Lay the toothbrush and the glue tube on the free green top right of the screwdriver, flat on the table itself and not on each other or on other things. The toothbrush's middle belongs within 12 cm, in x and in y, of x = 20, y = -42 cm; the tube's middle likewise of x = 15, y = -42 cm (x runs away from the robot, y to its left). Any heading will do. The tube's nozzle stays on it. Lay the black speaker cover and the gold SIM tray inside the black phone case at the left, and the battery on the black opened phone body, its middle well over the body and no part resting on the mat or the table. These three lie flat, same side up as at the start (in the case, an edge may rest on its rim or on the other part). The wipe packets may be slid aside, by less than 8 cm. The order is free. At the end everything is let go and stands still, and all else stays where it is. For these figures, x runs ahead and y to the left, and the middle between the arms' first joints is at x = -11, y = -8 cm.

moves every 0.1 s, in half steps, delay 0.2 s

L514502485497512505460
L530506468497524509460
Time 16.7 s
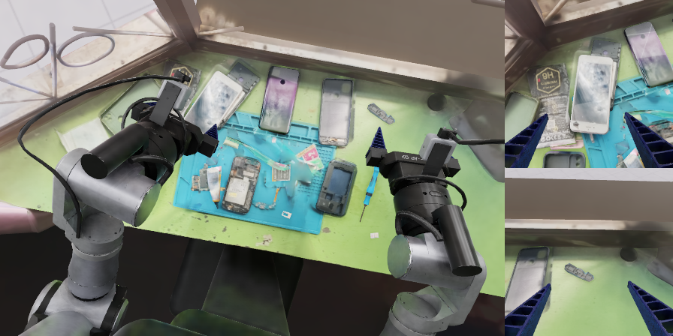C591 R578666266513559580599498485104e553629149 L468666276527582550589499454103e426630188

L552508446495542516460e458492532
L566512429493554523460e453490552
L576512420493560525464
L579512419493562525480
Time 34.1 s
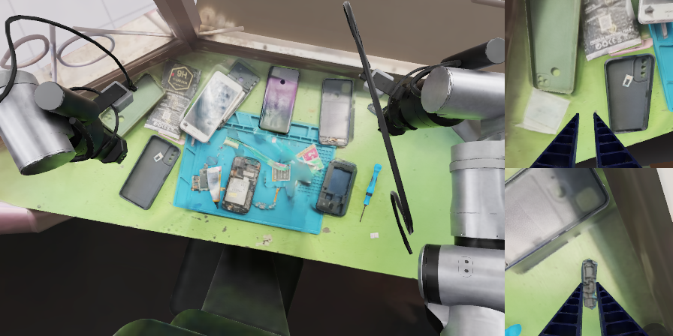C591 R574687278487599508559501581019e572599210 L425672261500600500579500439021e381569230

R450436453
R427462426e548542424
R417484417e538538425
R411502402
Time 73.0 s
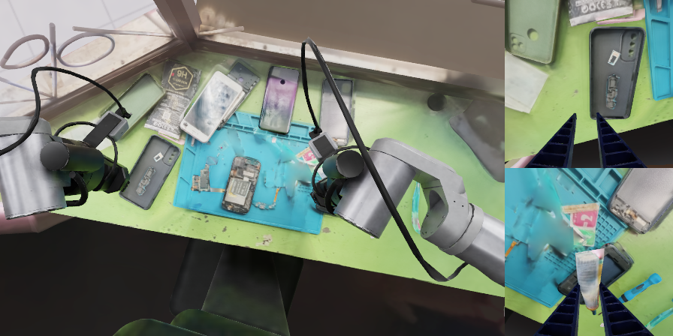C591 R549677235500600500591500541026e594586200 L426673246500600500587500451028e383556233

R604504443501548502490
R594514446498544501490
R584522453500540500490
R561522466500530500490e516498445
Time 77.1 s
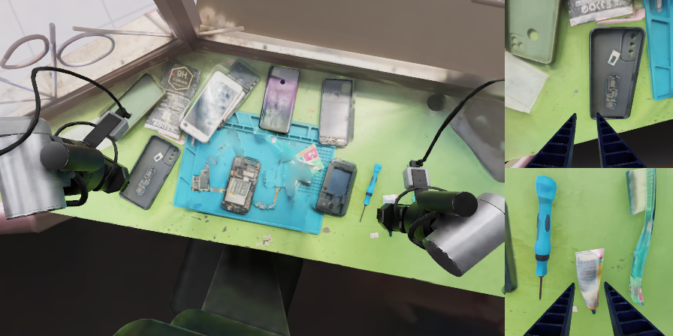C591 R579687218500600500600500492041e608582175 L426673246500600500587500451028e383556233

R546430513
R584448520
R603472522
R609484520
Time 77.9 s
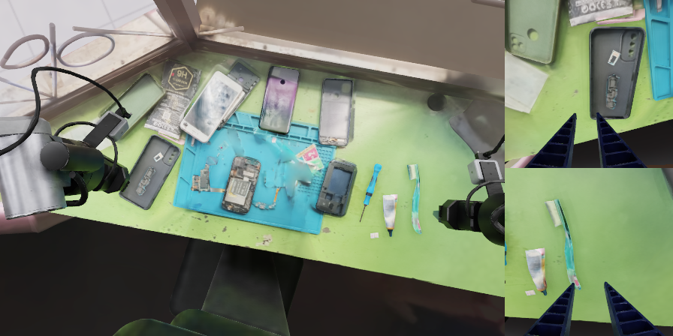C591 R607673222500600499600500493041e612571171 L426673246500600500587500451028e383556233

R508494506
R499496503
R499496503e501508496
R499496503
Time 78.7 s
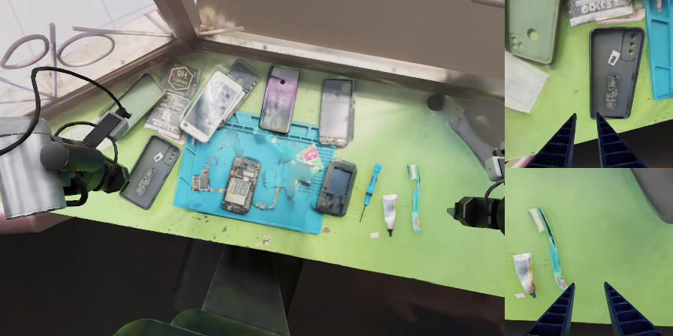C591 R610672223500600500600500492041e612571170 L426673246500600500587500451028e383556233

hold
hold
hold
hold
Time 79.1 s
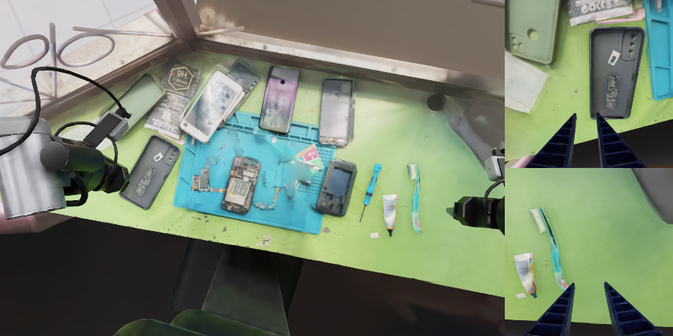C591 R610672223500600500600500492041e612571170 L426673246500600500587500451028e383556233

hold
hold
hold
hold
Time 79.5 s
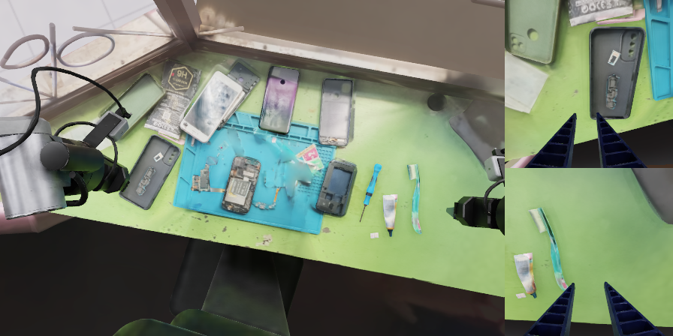C591 R610672223500600500600500492041e612572170 L426673246500600500587500451028e383556233

hold
hold
hold
hold
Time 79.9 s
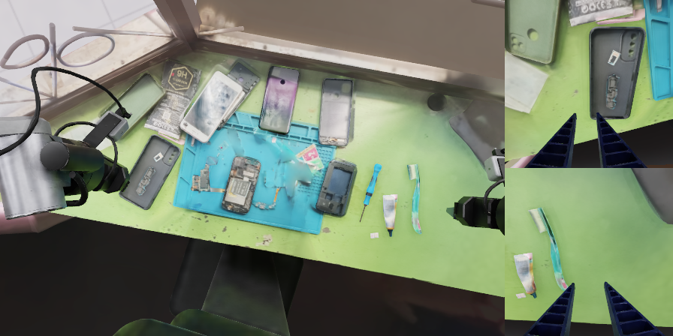C591 R610672223500600500600500492041e612572170 L426673246500600500587500451028e383556233

hold
hold
hold
hold
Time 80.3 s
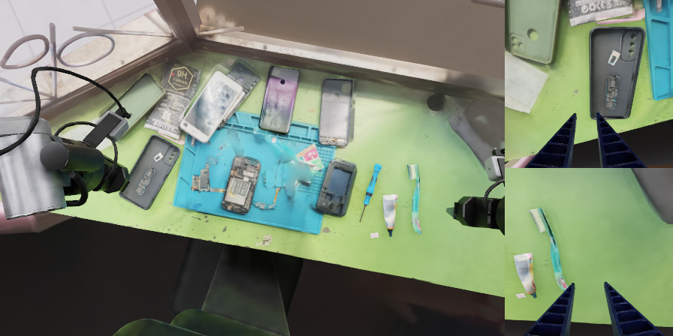C591 R610672223500600500600500492041e612572170 L426673246500600500587500451028e383556233

done
